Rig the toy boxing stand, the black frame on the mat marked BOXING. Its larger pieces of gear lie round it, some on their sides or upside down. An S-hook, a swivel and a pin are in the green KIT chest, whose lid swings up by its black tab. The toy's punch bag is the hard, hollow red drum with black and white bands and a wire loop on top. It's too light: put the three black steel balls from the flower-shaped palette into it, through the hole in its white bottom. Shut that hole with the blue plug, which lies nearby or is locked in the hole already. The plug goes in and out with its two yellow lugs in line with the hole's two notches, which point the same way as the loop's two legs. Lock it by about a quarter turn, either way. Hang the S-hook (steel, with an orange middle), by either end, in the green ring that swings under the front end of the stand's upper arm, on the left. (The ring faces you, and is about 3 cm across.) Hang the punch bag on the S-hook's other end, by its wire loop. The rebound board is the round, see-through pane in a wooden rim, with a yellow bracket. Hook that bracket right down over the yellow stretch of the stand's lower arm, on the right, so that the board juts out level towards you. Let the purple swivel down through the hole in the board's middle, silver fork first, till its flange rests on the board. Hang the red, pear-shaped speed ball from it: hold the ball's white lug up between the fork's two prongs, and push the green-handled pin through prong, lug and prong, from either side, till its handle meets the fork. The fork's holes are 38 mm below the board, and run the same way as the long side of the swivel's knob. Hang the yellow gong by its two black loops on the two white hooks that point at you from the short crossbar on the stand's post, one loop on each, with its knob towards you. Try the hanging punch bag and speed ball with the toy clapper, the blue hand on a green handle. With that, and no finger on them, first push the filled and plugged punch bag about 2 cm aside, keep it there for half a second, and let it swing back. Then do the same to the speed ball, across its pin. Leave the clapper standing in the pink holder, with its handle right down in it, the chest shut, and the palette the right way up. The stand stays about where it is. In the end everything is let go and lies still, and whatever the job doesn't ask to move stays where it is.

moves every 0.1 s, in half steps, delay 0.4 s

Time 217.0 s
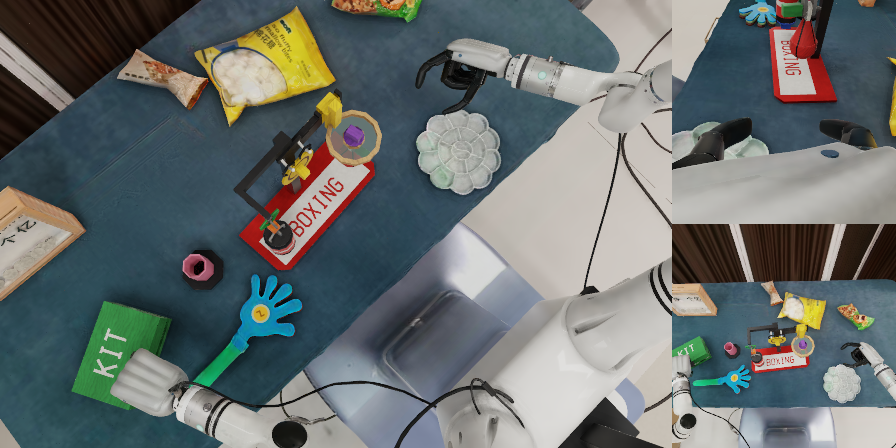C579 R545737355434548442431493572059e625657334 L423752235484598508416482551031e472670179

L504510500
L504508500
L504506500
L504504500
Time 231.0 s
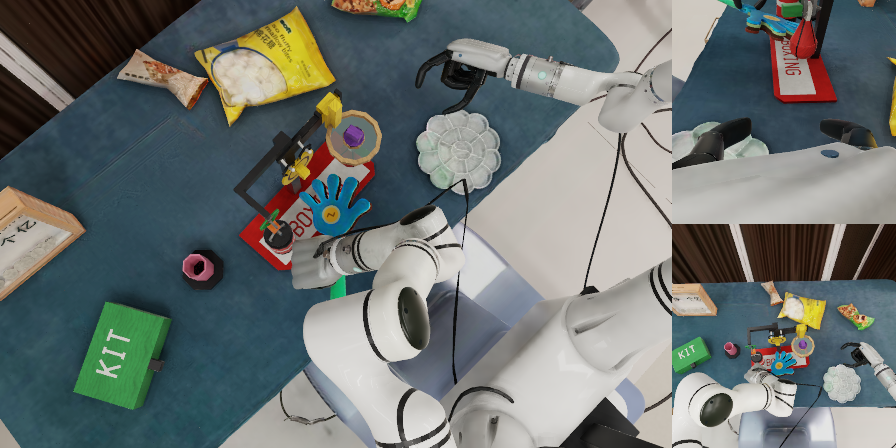C579 R545737355434548442431493572060e625657334 L501745287540586531409542499032e510634253

L511500514
L509500509
L509500509
L510500511
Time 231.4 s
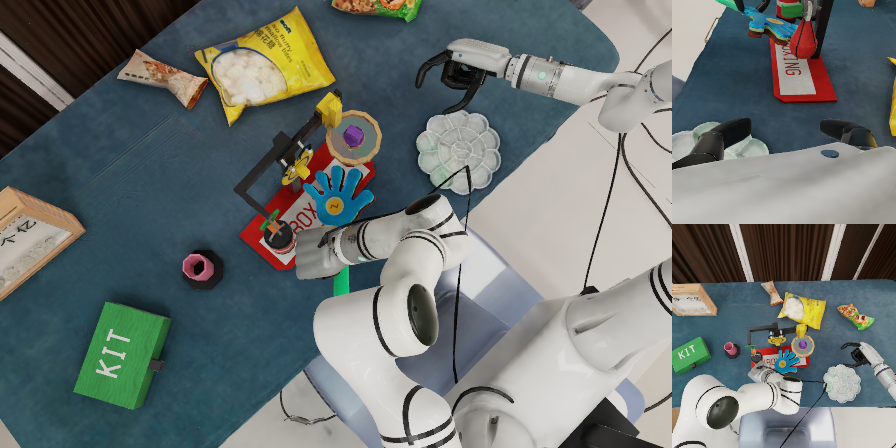C579 R545737355434548442431493572060e625657334 L503745291539586531409542499032e512636254

L510500511
L510500511
L510500511
L507500508
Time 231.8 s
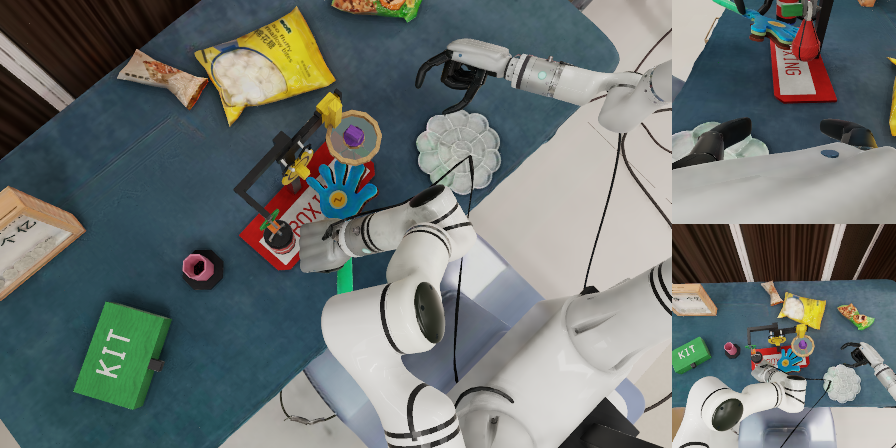C579 R545737355434548442431493572060e625657334 L505745294539586531409542499032e514637255

L505500503
L504502500
hold
hold
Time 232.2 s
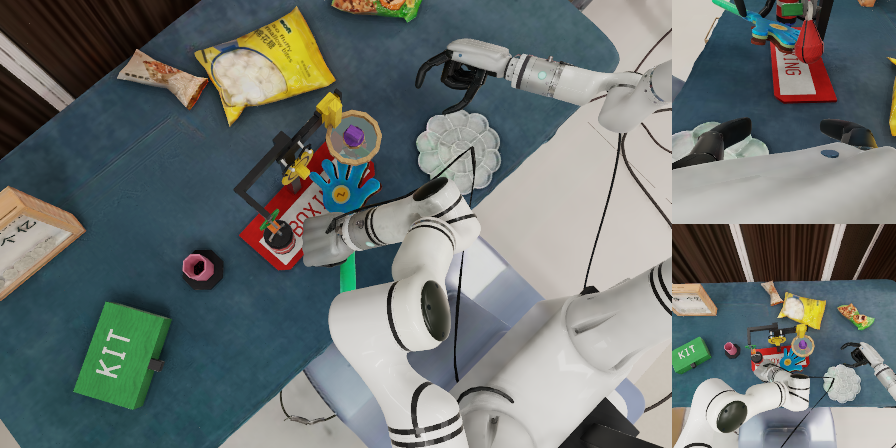C579 R545737355434548442431493572060e625657334 L506745296539586531409542499032e515638255

hold
hold
hold
hold
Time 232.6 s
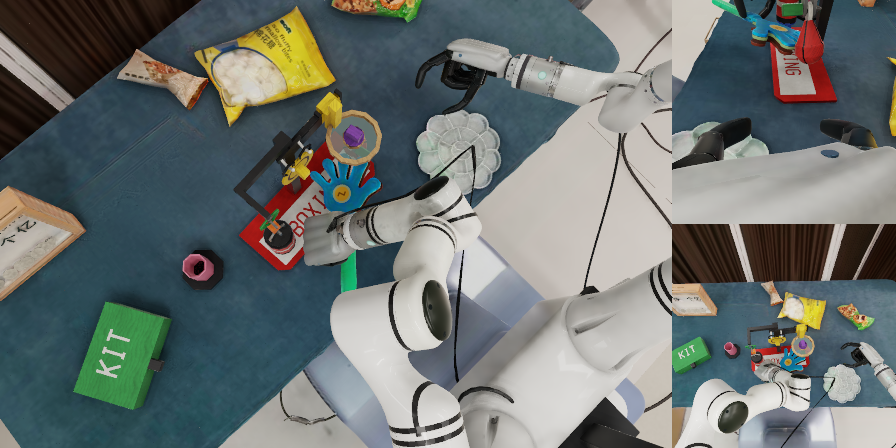C579 R545737355434548442431493572060e625657334 L506745296540586531409542499032e515639255

L494498488
L488498479
L475496459
L467494444
L473494458
L497482465502498501490
L517470455506496501490
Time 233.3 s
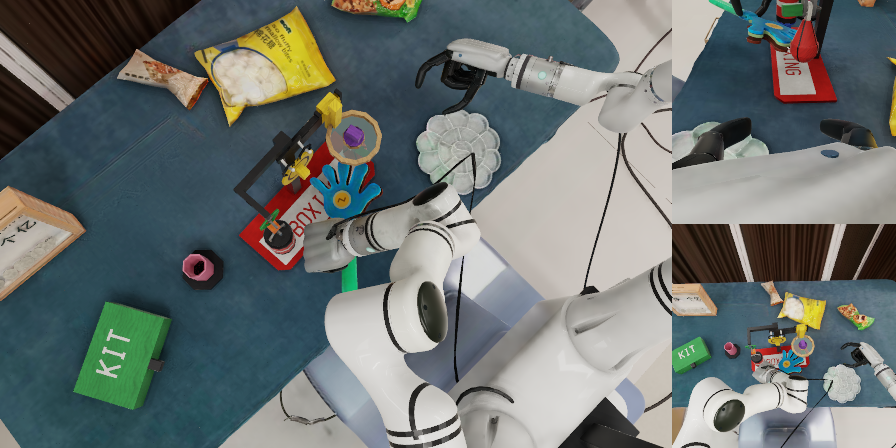C579 R545737355434548442431493572060e625657334 L506745293540586531410543498032e514637255

L519470451504498502490
L513468451505498503490e488470488
L509466444507494503490e485470484
L506466441505494503490
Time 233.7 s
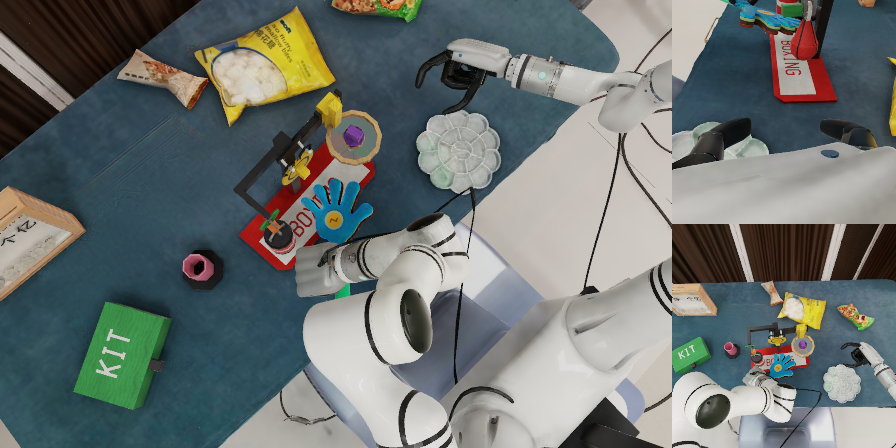C579 R545737355434548442431493572060e625657334 L504743282539586534410543496032e509630252

L496468445507494503490
L485468444507492503490
L479470443507490503490
L460478454509488504490
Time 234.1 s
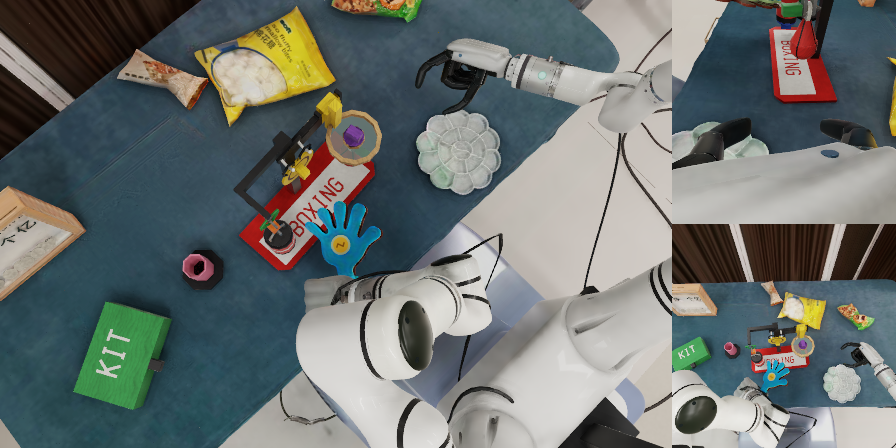C579 R545737355434548442431493572060e625657334 L507737270536585539409542493032e508623250

L446484461509488504490
L442488463507488503490
L439496475510490503490e449504473
L433502488512490503490e443510470
